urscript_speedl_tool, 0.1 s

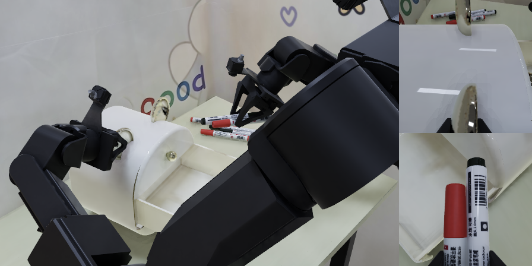R 80 584 892, -62 77 -16, -29 -3 96, 29. L -155 574 786, 46 50 73, 85 0 -53, 17. Camera 814, 0 57 82, 100 0 0

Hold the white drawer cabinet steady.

speedl(in_tool([0.076, -0.104, 0.071, 0.35, -0.49, -0.48]), a=5) # right
rq_move(219) # right
speedl(in_tool([0.000, 0.000, 0.000, 0.00, 0.00, 0.00]), a=5) # left
rq_move(239) # left
